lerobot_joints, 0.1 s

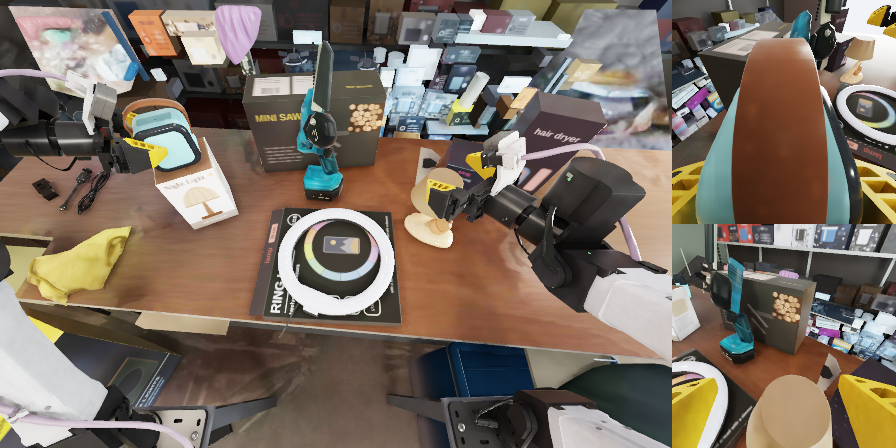R joints -1 71 35 24 -31 -12, 382 -230 222, 84 51 -18, 53 -85 9, 93. L joints 21 125 117 -72 70 79, 472 325 226, 40 -85 -34, -91 -42 1, 64. Camera 63 -7 548, 54 -2 -84, -2 -100 1
{"right_j1.pos": -0.9, "right_j2.pos": 71.5, "right_j3.pos": 35.0, "right_j4.pos": 24.1, "right_j5.pos": -31.0, "right_j6.pos": -12.3, "right_grip.pos": 99, "left_j1.pos": 21.2, "left_j2.pos": 124.8, "left_j3.pos": 116.6, "left_j4.pos": -72.0, "left_j5.pos": 70.1, "left_j6.pos": 79.0, "left_grip.pos": 68}

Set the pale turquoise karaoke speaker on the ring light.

{"right_j1.pos": -0.9, "right_j2.pos": 71.5, "right_j3.pos": 35.0, "right_j4.pos": 24.1, "right_j5.pos": -31.0, "right_j6.pos": -12.3, "right_grip.pos": 100, "left_j1.pos": 21.4, "left_j2.pos": 124.2, "left_j3.pos": 118.8, "left_j4.pos": -73.1, "left_j5.pos": 71.7, "left_j6.pos": 78.9, "left_grip.pos": 25}
